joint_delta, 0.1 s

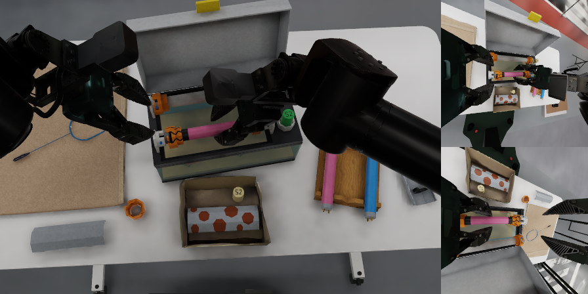R joints -63 -32 69 -97 -8 40 57, 504 10 141, 10 52 -85, 97 14 20, 33. L joints -66 53 -57 -116 23 62 -60, 478 130 235, 14 -48 -87, -98 -16 -7, 52. Camera 152 5 824, 41 0 -91, -2 -100 -1

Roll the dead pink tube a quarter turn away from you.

R554455488409551483423501 L500500500500500500500501
